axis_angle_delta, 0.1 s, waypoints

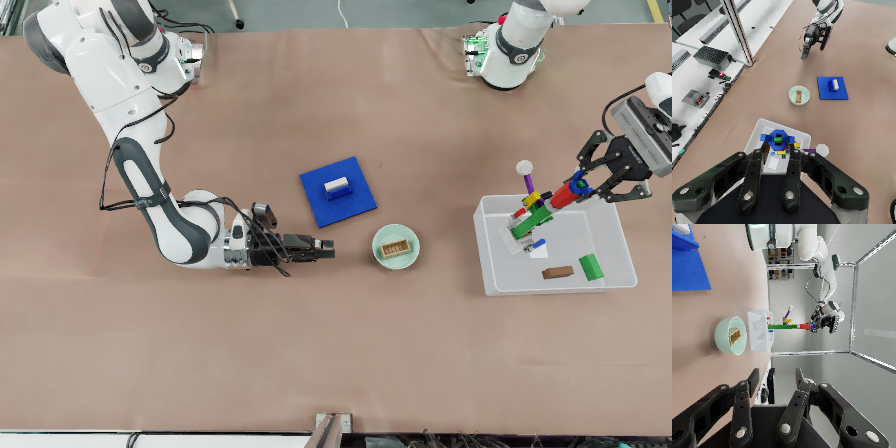R 619 6 179, 2 100 2, 0 -2 100, 58. L 555 466 345, 17 -47 -86, -93 -37 2, 31. Camera 871 50 1022, -35 -4 -94, 0 100 -4

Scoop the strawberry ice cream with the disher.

right position: 0.0 0.0 0.0; rotation: -0.60 -0.80 -0.03 0.5; gripper: 5.8
left position: 0.0 -0.2 -1.5; rotation: -0.89 0.19 -0.42 0.3; gripper: 0.0
